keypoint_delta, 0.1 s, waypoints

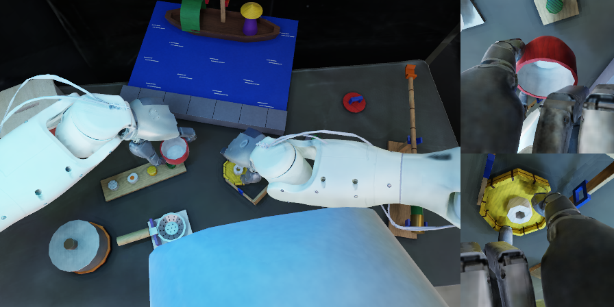R 24 766 257, 0 100 0, 45 0 -89, 37, tips -44 -73 200, -41 -119 199, -20 -77 98, -1 -80 91, 17 -86 81. L -133 670 272, 0 100 0, 70 1 72, 59, tips -54 65 199, -54 136 199, -20 75 101, 0 78 94, 18 84 83. Camera 791, 0 93 36, 100 0 0

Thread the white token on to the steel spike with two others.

R499508499502499495498499503 L499499500472500470531501532t500500500i500500500
